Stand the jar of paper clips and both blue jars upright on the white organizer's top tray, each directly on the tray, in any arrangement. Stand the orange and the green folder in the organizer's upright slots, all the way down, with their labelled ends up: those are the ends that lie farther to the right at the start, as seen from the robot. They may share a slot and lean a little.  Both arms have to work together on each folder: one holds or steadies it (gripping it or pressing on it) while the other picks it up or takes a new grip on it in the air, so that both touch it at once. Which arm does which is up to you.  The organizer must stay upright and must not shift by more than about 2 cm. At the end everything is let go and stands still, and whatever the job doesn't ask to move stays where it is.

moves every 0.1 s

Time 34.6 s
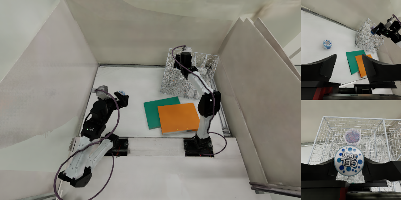C561 R564685437509541591600500490065 L461665345522522595586450492089

hold
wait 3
R499501500499500500523
R499501500499500500523
R499501500499500500522
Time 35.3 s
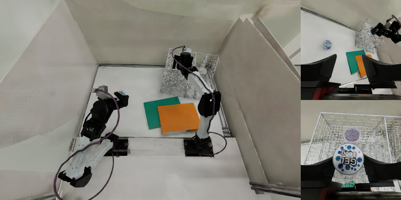C561 R564687435509544589600498490086 L461665345522522595586450492089

R498495503
R497492505504500502500
R497492506504500502500
R497492506504500502500
R498488495503501501500
R499485484501501501500
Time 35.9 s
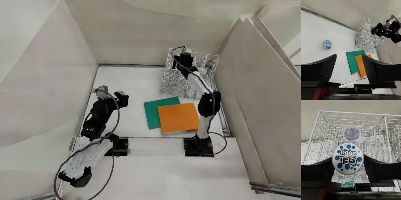C561 R565687435510545589599498490087 L461665345522522595586450492089

R497473469
R496462455
R484455444501497502500
R472457438501493502500
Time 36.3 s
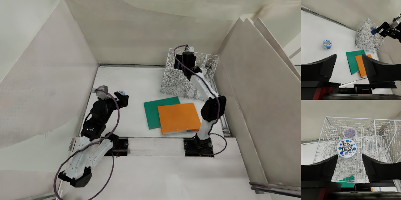C561 R564675425509541591600499490087 L461665345522522595586450492089

R454469434500487502500
R442482432498484501500
R430492434497480501500
R424497436498478501500
